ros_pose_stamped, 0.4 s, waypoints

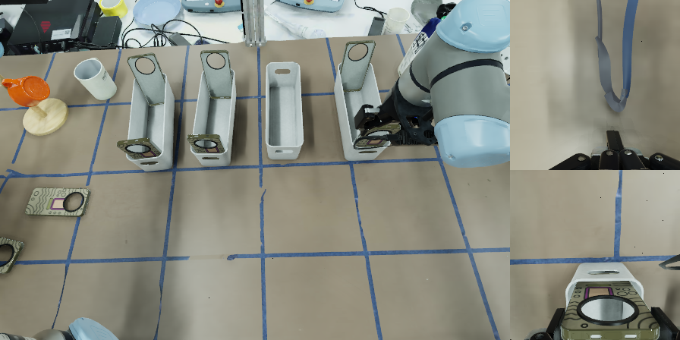R 556 -275 151, 14 0 -99, 1 100 0, 78. L 404 741 19, 0 0 -100, 1 -100 0, 0. Camera 224 -14 693, 42 4 -91, -2 -100 -5
right_pose: {position: {x: 0.5564, y: -0.2748, z: 0.1508}, orientation: {x: 0.005, y: 0.997, z: 0.001, w: 0.071}}
right_gripper: {position: 0.0777}
left_pose: {position: {x: 0.4044, y: 0.7407, z: 0.0188}, orientation: {x: 1.000, y: 0.005, z: -0.001, w: 0.001}}
left_gripper: {position: 0.0003}

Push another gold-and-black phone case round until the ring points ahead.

right_pose: {position: {x: 0.5562, y: -0.2747, z: 0.1453}, orientation: {x: 0.005, y: 0.998, z: 0.001, w: 0.070}}
right_gripper: {position: 0.0876}
left_pose: {position: {x: 0.3241, y: 0.7621, z: 0.0187}, orientation: {x: 1.000, y: 0.004, z: -0.001, w: 0.001}}
left_gripper: {position: 0.0000}
